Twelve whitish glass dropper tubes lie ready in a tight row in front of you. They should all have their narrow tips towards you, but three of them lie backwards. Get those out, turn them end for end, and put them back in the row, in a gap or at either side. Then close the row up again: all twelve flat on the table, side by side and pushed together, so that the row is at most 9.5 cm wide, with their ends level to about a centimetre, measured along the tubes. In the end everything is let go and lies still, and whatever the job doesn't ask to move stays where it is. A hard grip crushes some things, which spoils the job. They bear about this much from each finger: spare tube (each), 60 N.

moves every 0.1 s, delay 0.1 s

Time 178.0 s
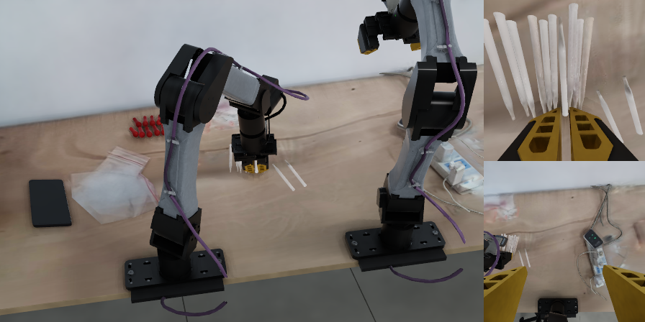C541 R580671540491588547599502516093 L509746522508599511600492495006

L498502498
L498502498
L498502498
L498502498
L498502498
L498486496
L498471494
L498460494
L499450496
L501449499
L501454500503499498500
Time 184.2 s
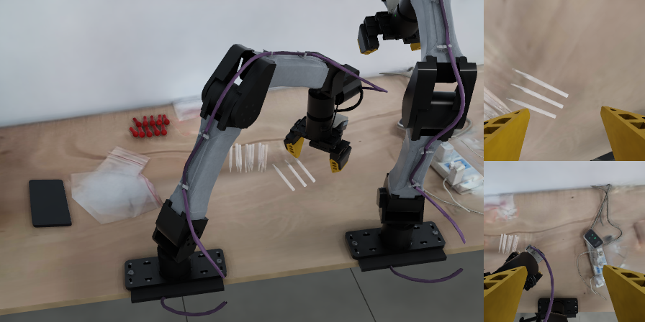C541 R580671540491588547599502516093 L541734517500600499577499436085

L494494492498583504500
L494493493498584504500
L495493493498584503500
L495493492498584503500
L489494497498569502500
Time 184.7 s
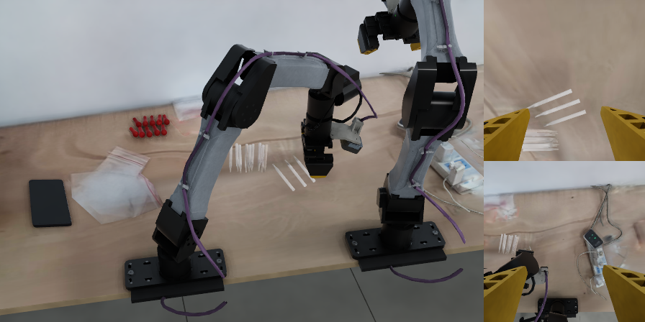C541 R580671540491588547599502516093 L540734519498600501488501401085

L481496502498554502500
L475498507498542502500
L474496511499536501500
L481493510500534499500
L486492507500533498500
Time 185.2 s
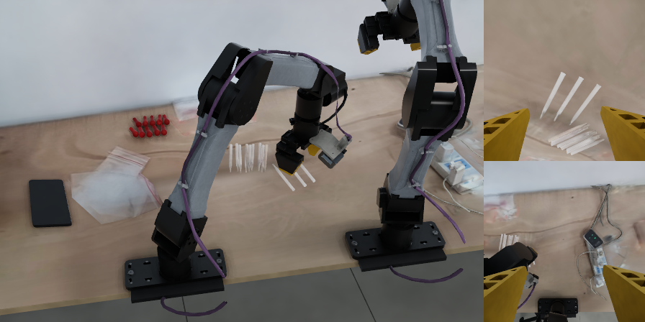C541 R580671540491588547599502516093 L534737524495600500437497422085

L493497502500533498500
L498502499500531497500
L501500497500523497500
L503500498500515497500
L503499499500508498500
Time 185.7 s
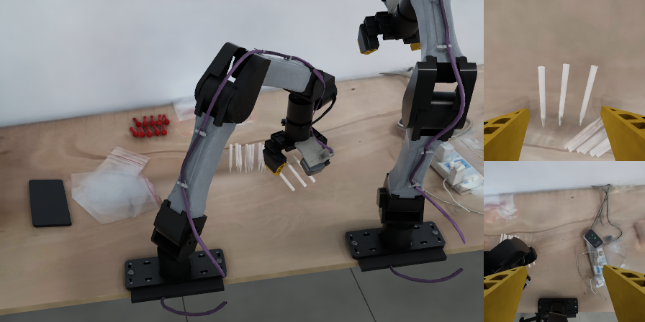C541 R580671540491588547599502516093 L530742526495600500414496450086

L503501497500504498500
L501500496
L501501495
L501501496
L501503495
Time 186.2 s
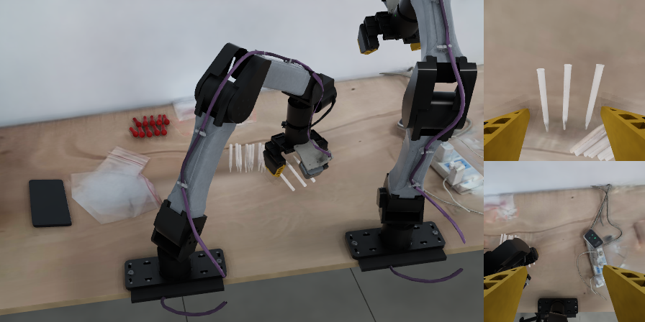C541 R580671540491588547599502516093 L531744527497600503411499455086

L500504494
L500504494
L500501495
L500501495
L500500495
L500501494
L500501494
L500501494
L500500495
L500500495
L500501494497500500460
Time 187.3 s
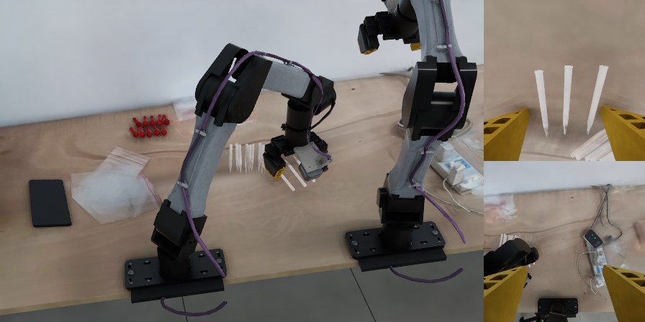C541 R580671540491588547599502516093 L531745527497600503411499455086

L500501494497500500460
L499500493497500501460
L499500492497500500467
L499500492496500500476
L499500492496500500491
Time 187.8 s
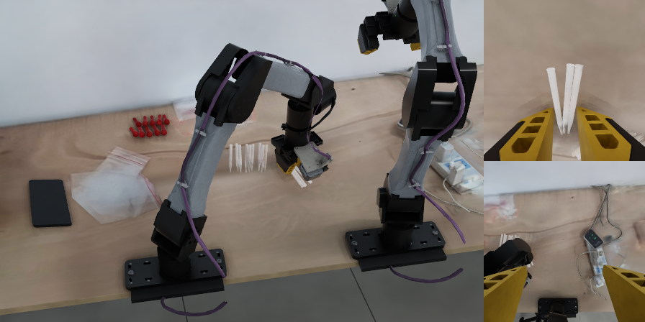C541 R580671540491588547599502516093 L531746528497600504411500455021

L500500492496500500500
L500500492496500500500
L500500492496500500500
L500500492496500500506
L500500492496500500500
L500500492496500500500
L500500492496500500500
L500500492496500500500
L499500492496500500500
L499500492496500500500
L500500492496500500500
L500485492496500500500
L500470492496500500500
L499458492496500500500
L500447493497500500500
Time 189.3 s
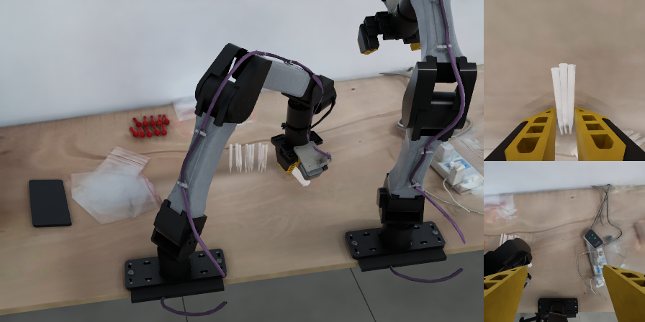C541 R580671540491588547599502516093 L531744528497600503411498455019

L499451492
L498457490
L493469493497492499500
L490477497498484499500
L492479498499463498500
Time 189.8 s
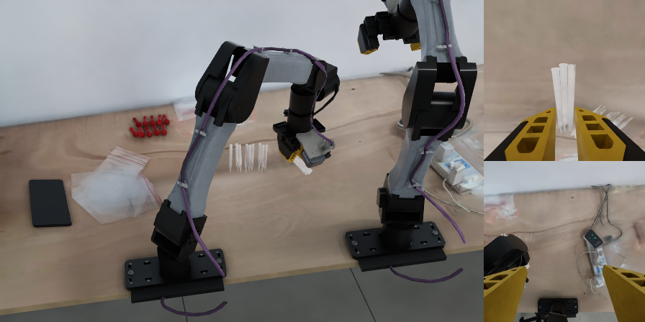C541 R580671540491588547599502516093 L531737529495600501411496454019

L495478497500444497500
L499478495500431497500
L500478493501424497500
L500479493500420497500
L500479493500418497500
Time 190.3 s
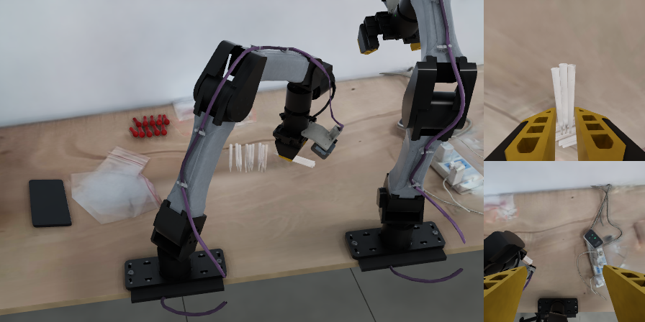C541 R580671540491588547599502516093 L528737529494600500458497409019

L500479493500416497500
L501479494500416497500
L501479494500416497500
L501478494501416497500
L494482500500430497500
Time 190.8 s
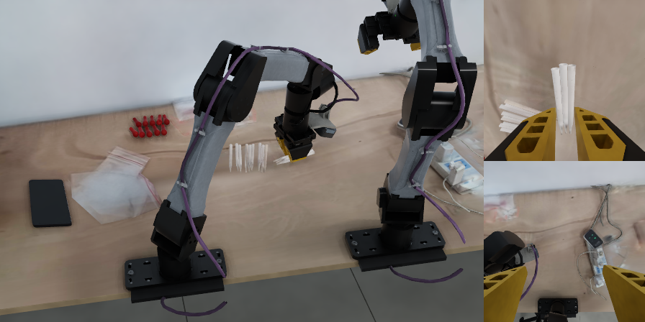C541 R580671540491588547599502516093 L527737526494600498542501409019

L488485507500444497500
L483488512500456497500
L482491514500462497500
L487494512500466497500
L491498510500469497500
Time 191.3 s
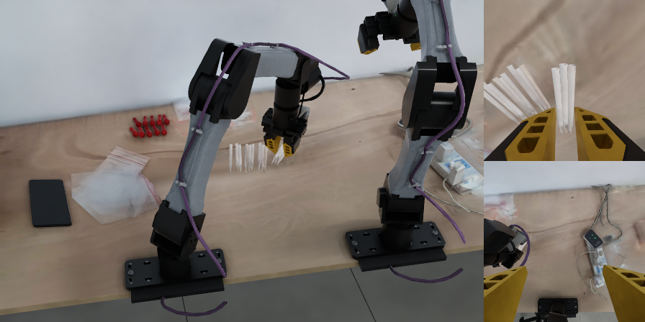C541 R580671540491588547599502516093 L523737529495600497590503456019

L497505505500470497500
L502512501500471497500
L504511498500478497500
L506509499500485497500
L507506501501491497500
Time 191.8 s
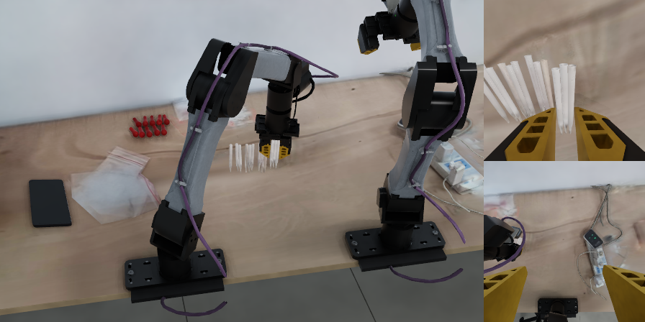C541 R580671540491588547599502516093 L520741531496600496599504487019

L507506501501494497500
L506503499500496497500
L506502499500496497500
L506502499500497497500
L505504498499497497500
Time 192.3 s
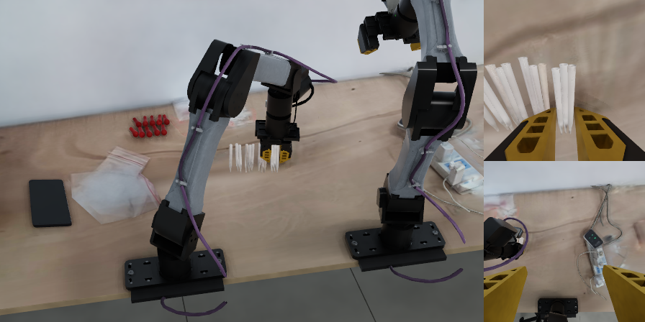C541 R580671540491588547599502516093 L520745531497600497600503493019

L505504498499498498500
L505504498499498498500
L505504497499498498500
L504504497499498498500
L504504496498498498500
L504504496498498498500
L504504497498498498500
L504504497498498498500
L504504496498498498500
L504504496498498498500
L504504496498498498514
L504504496498498498510
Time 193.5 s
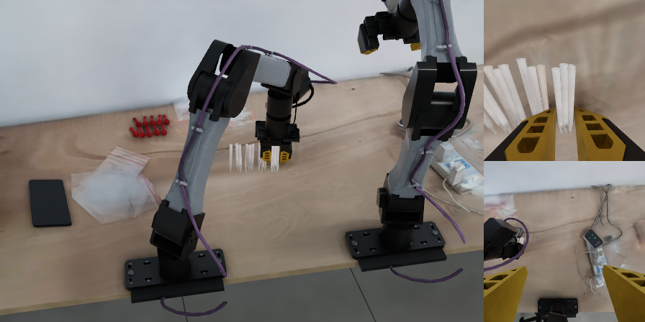C541 R580671540491588547599502516093 L520745531497600497600503493020

L505504497498498498506
L507503497499498497500
L508487496499498497500
L508470496499498497500
L508455497499498497500
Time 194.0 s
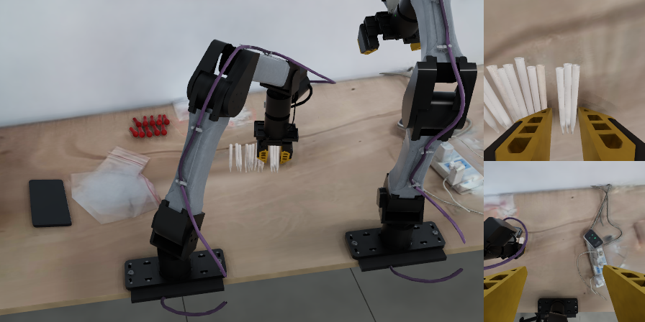C541 R580671540491588547599502516093 L519745531496600497600504494028

L508441498499498497500
L499455499499499501540
L488475499498499506540
L479493499498500511540
L473501505499500513526
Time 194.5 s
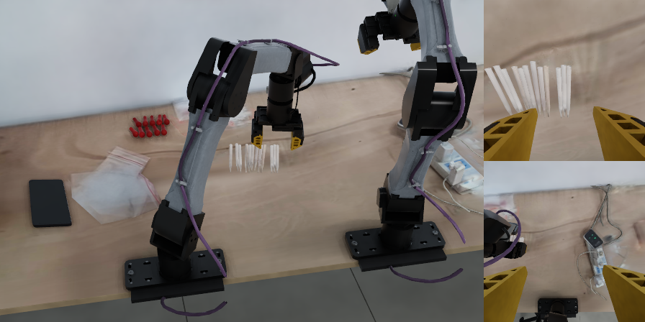C541 R580671540491588547599502516093 L521737534497600497600503494066

L479506506500501511517
L486506504500502507505
L493503502501502504500
L497503501501502503500
L497504500
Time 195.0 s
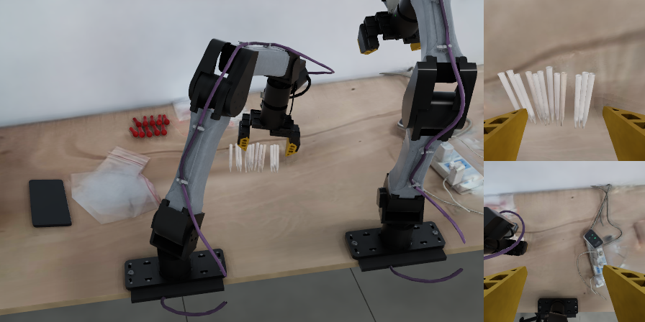C541 R580671540491588547599502516093 L515741535487599496599513494090

L498505500
L498502500
L499500501
L495498501
L490497501
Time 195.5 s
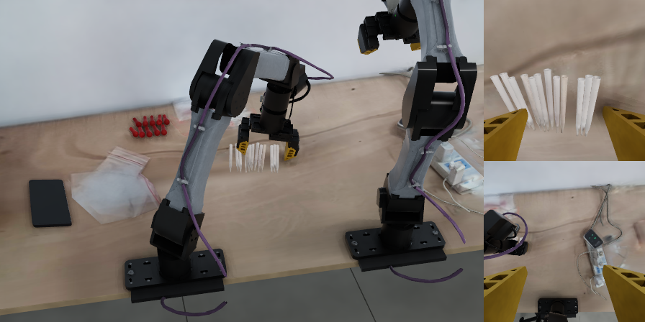C541 R580671540491588547599502516093 L514744535486599496599514493090

L486497501
L482497501
L478497500
L475497500501498503500
L473496499500498504500
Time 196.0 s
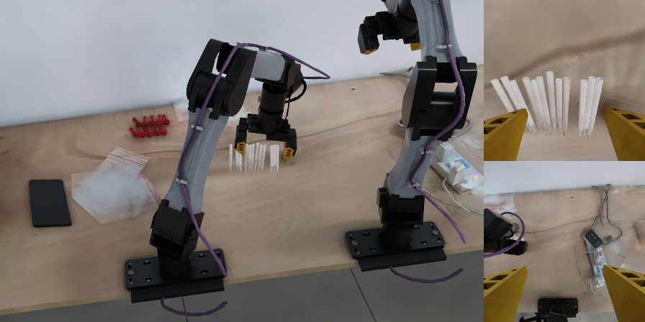C541 R580671540491588547599502516093 L513744536489599496599511492091

L471496499500499505500
L471495498500499506500
L470495497500500506500
L470495497500500507500
L469495496500500507500
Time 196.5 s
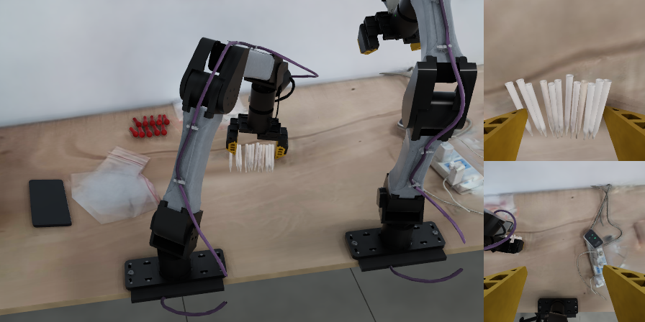C541 R580671540491588547599502516093 L508745536491600497599508493091

L474495496500500507500
L475495495500500507500
L476495495499500507500
L475495495499499507500
L474495494499499507500
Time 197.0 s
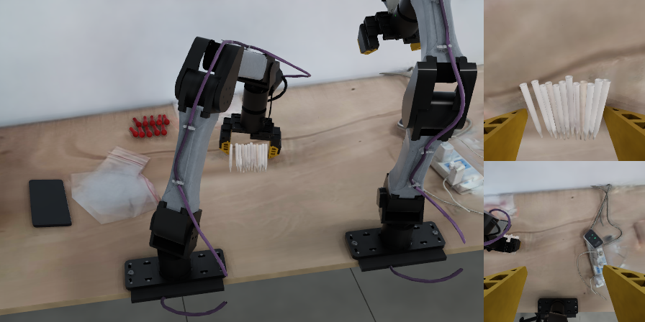C541 R580671540491588547599502516093 L505745537491600498599508492091

L473495494499499507500
L473495494499499507500
L477495494499500507500
L480495494499500507500
L483495493499500507500
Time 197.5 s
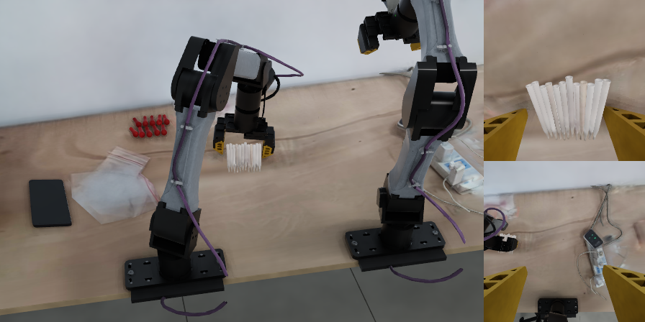C541 R580671540491588547599502516093 L501745537492600498599508493091

L483495493499499507500
L483495493499499507500
L483495493499499507500
L483495493499499507500
L483495493498499507500
L481495493498499507500
L479495493498499507500
L477495493498499507500
L476495493498499507500
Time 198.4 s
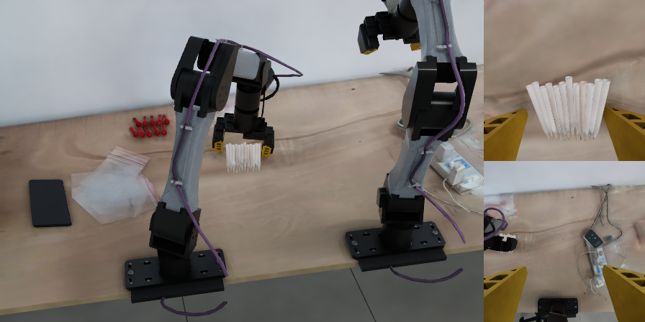C541 R580671540491588547599502516093 L501745537492600498599508492091

L477495493499499507500
L480495492499499507500
L482495492499499507500
L483495493498499507500
L484495492498499507500
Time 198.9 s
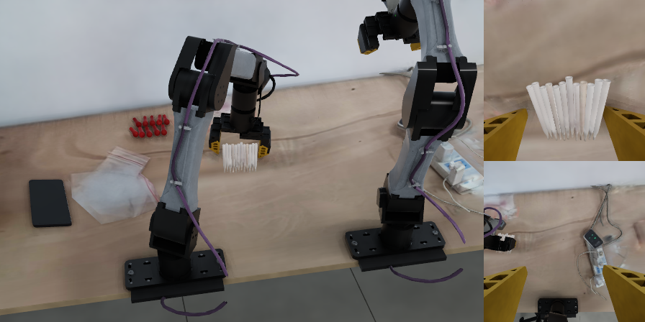C541 R580671540491588547599502516093 L499745538492600498599508493091

L484495493498499507500
L484495493498499507500
L483495493498499507500
L494495496498499507500
L505494500498499507500
L504484500498499507500
L503475499499499506500
L503460497499499496500
L503447496499499487500
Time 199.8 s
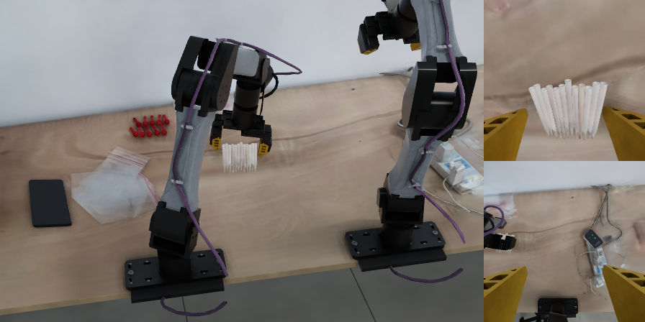C541 R580671540491588547599502516093 L499744539488599497599512492091

L505455504500498487500
L506464513501498489500
L509474525502498492460
L512486532500499494460
L510498529497499496460
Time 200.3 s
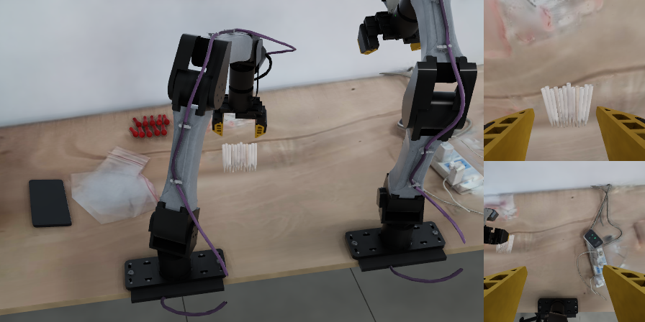C541 R580671540491588547599502516093 L499735546496600499600504496064

L507504522495498497460
L504506507496498497460
L504504500497498497474
L505500495498498497492
L505504496499499497500
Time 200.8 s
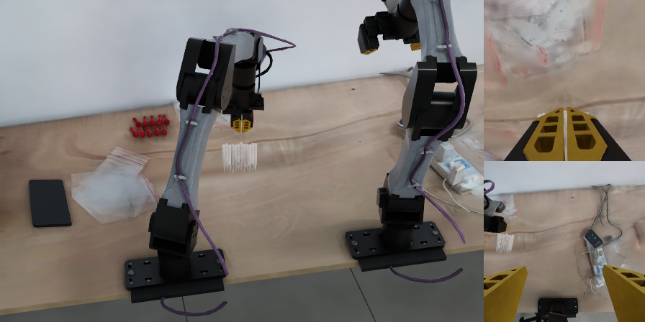C541 R580671540491588547599502516093 L500740554496600497600504497000

L505507497499499497500
L506507498499499497500
L506503500500499496500
L506503500500498496500
L506503499500498496500
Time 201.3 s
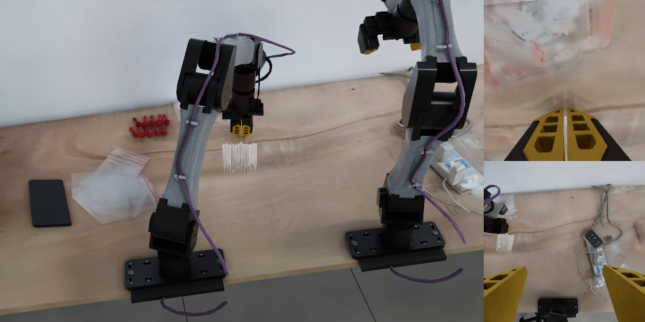C541 R580671540491588547599502516093 L500744554496600496600504497000

L506504500500499496500
L506504499500499497500
L506503500500499497500
L506502499499499497500
L505502498499499497500
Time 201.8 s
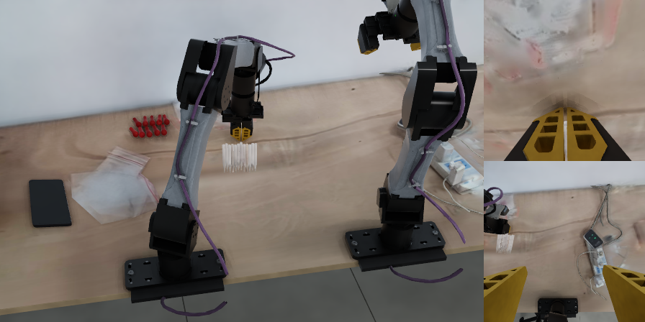C541 R580671540491588547599502516093 L500746553496600496600504497000

L505502498499499497500
L505502498499499497500
L505502498499499497500
L505502498499499497500
L506502498499499497500
L505502498499499497500
L505502495499499497500
L506501491499499497500
L506501488499499497500
L506500487499499497500
L506500487498499497500
L506500484497499498500
L506500481496499498500
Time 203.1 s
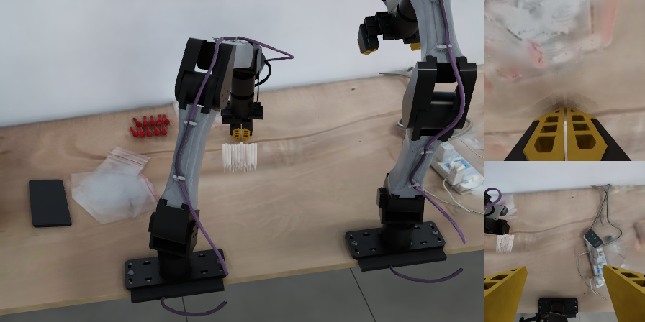C541 R580671540491588547599502516093 L500746553498600500600502497000

L505499480495499498500
L504499481494498498500
L504500481493498499500
L504500481493498499500
L504499481493499499500
L504499481493499499500
L504499481493499499500
L504500481493499499500
L504499481493499499500
L504500478493499499500
L504499476493499499500
L504499474493499499500
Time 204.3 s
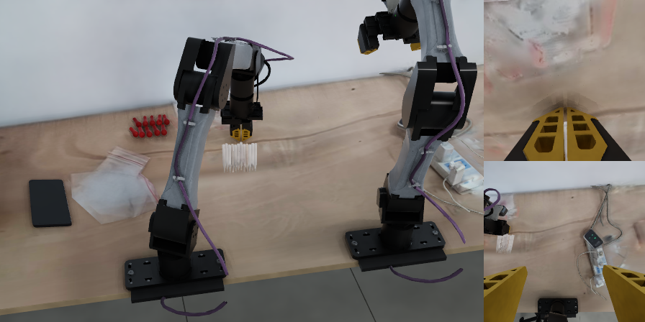C541 R580671540491588547599502516093 L500746553498600503600502498000

L505500472492499499500
L505499471492499499500
L505500470492499499500
L506499471492499499500
L506499474491499499500
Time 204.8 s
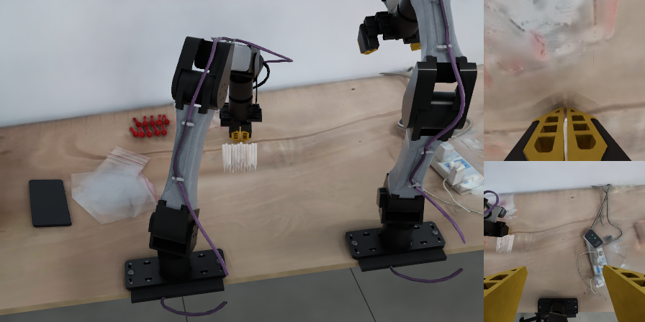C541 R580671540491588547599502516093 L500746551499600504600501498000

L507499476491499499500
L507499477492499499500
L507499477492499499500
L507499477491500499500
L507499477491500499500
L507499477492500499500
L508499474492500499500
L508499471491500499500
L508499471491500499500
L508499473491500499500
L508499474491500499500
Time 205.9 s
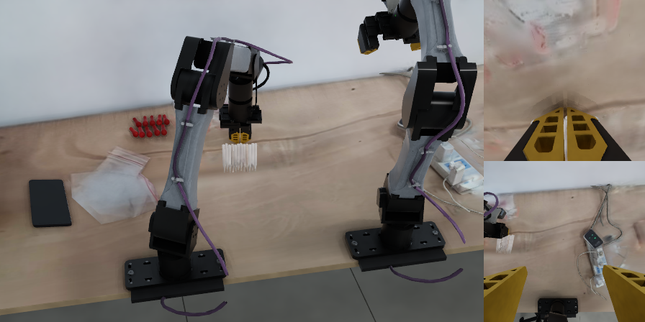C541 R580671540491588547599502516093 L499746550499600504600501498000

L508499475492500499500
L508499474492500499500
L508499474491500499500
L508499475491500499500
L508499476491500499500
L508499476491500499500
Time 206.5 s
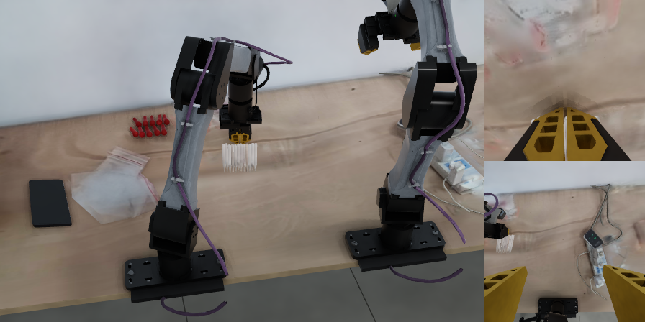C541 R580671540491588547599502516093 L499746550499600504600501498000

L504499487491500499506
L500499499491500499500
L501499499492500499500
L503499498494500498500
L502486496496500498500
L503473497497500498500
L503456497497500498500
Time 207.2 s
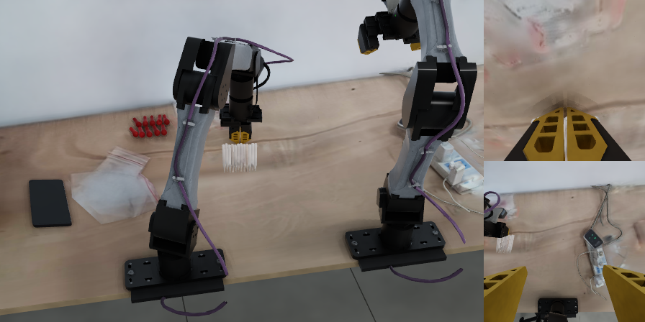C541 R580671540491588547599502516093 L499745550497600498600503498000

L503442497498500498500
L502439478498500498540
L500441457497500498540
L499439441496500498540
L502445454499500497540
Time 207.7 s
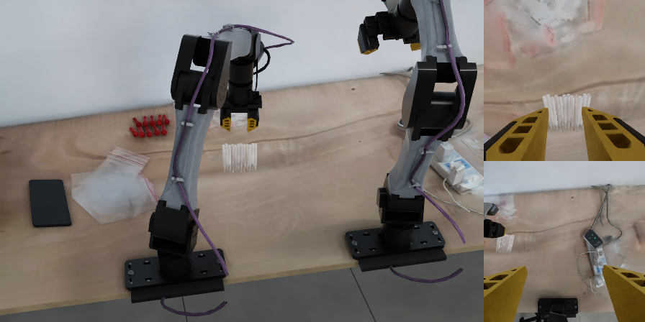C541 R580671540491588547599502516093 L498733547497600496600503498041

L506444456501499497540
L508461466500499497528
L507473472498499498513
L506478482499499497505
L506481486500499497500
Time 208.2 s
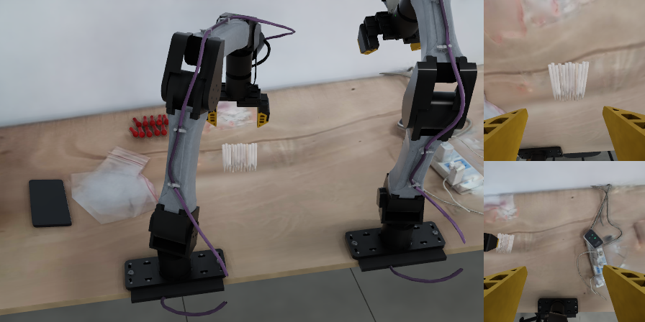C541 R580671540491588547599502516093 L498722537497600496600503497091

L506481486500499497500
L506480487500499497500
L506480488500499497500
L506479488501499497500
L506479488501499497500
L506479488501499497500
L506479488501499497500
L506479488501499497500
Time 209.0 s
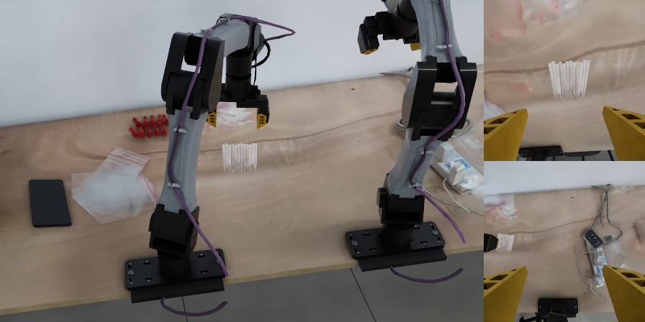C541 R580671540491588547599502516093 L498722537496600495600504498091

L506481489501499497500
L505486492
L503494496
L502499499
hold
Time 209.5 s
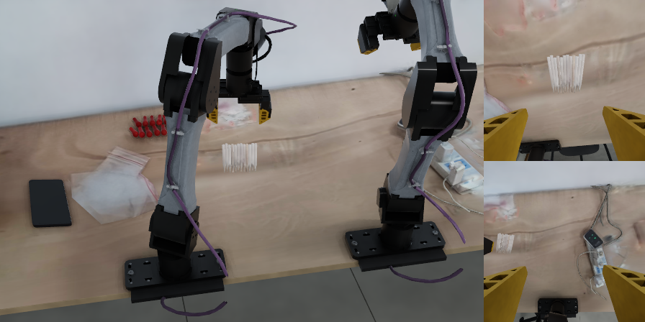C541 R580671540491588547599502516093 L499717534498600497600502498091

hold
hold
hold
hold
hold
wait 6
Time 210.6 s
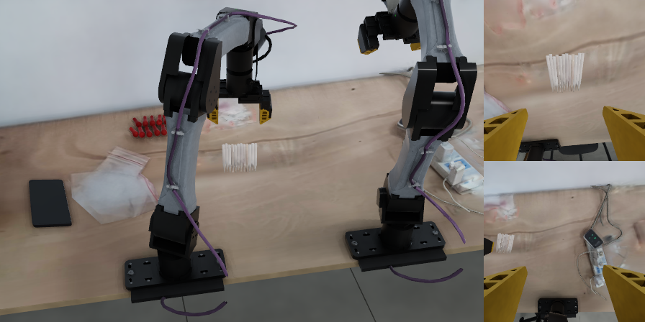C541 R580671540491588547599502516093 L499717533499600496600501499091

hold
hold
hold
hold
hold
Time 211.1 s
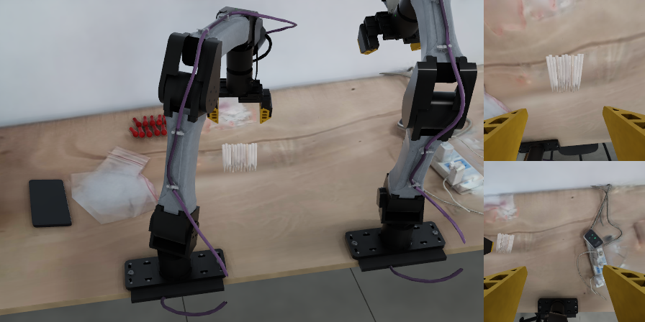C541 R580671540491588547599502516093 L499717534499600497600501499091

hold
hold
hold
hold
hold
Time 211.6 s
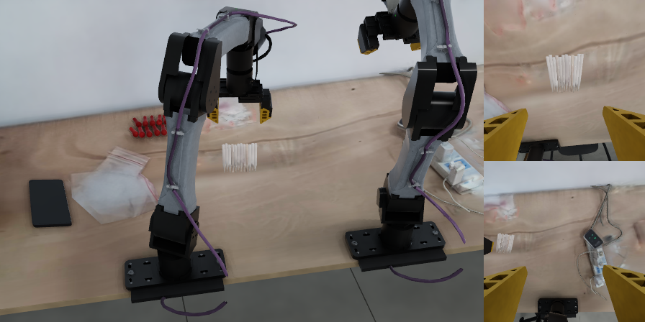C541 R580671540491588547599502516093 L499717534499600497600501499091

done
